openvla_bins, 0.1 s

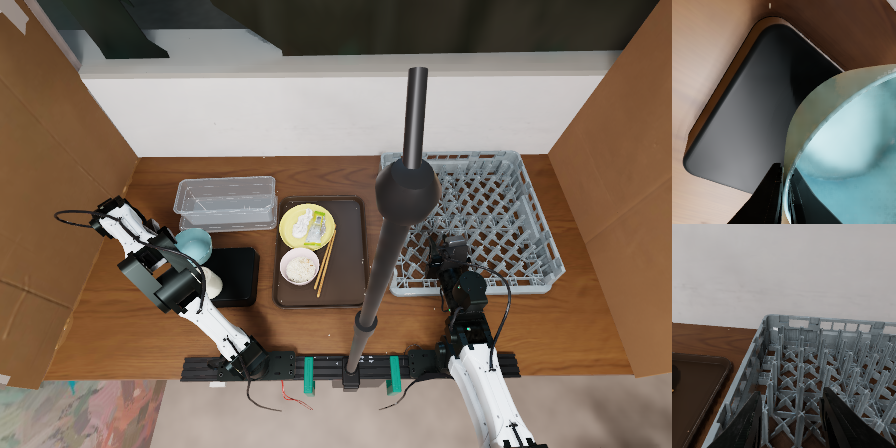R 261 42 877, -13 -82 56, 99 -14 2, 33. L -462 95 966, 16 44 89, 76 -63 18, 4. Camera 1006, 0 -51 -86

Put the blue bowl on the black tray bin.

128 128 128 128 128 128 93 124 132 129 127 128 128 0
